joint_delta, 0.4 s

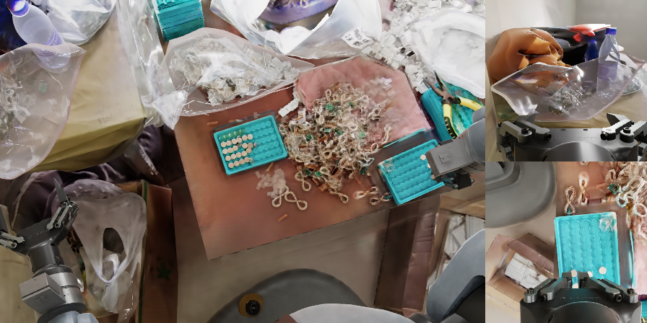R joints -94 -37 -12 123 42 -5 -2, 147 -453 37, 0 0 -100, 96 -27 0, 9. L joints 75 -79 -32 -116 -9 25 6, 536 212 153, 95 -14 -28, -15 -99 -1, 103. Camera 168 -2 1117, 20 -13 -97, -56 -83 0

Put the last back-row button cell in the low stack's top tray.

R496505503495498498501491
